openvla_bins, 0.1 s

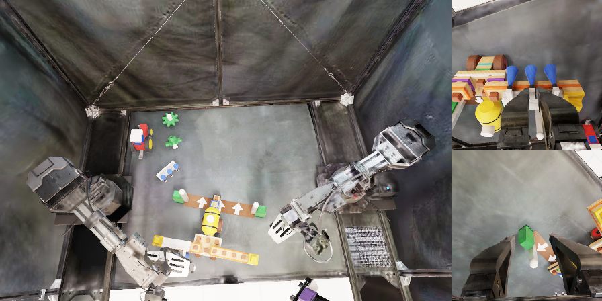R 181 236 834, 0 42 91, -76 60 -27, 47. L -167 332 843, 5 17 98, -99 -13 7, 7. Camera 1033, 0 -42 -91

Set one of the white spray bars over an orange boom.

128 128 128 128 128 128 187 128 128 129 128 128 128 0
